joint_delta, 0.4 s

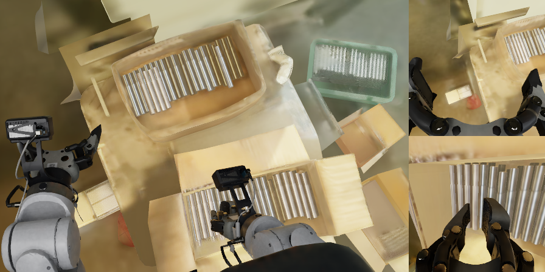R joints -105 -79 56 -120 -68 35 55, 240 -5 50, 37 38 -84, -2 -91 -42, 17. L joints 89 -85 -93 -127 77 -7 -63, 457 233 245, 81 -15 -56, -16 -99 2, 121. Camera 227 28 1170, 16 -4 -99, -26 -97 0

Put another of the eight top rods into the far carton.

R511488500528506491487499
